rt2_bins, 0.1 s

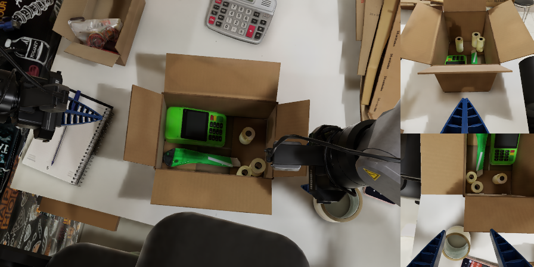R 285 -157 250, -5 22 -97, 98 21 0, 55. L 291 240 219, 14 -84 -53, -99 -16 0, 0. Camera 135 -1 1122, 19 5 -98, 24 -97 0

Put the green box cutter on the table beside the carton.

0 137 148 124 125 130 128 114 128 128 128 128 128 128 255
